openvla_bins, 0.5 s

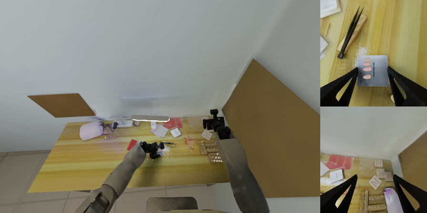R 367 97 820, 8 -26 96, 98 -15 -13, 89. L -14 381 941, 52 45 72, 20 76 -62, 72. Base. Camera 978, -4 -64 -77

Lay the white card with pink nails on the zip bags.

128 128 128 128 128 128 253 131 119 116 128 127 128 168 128 128 128
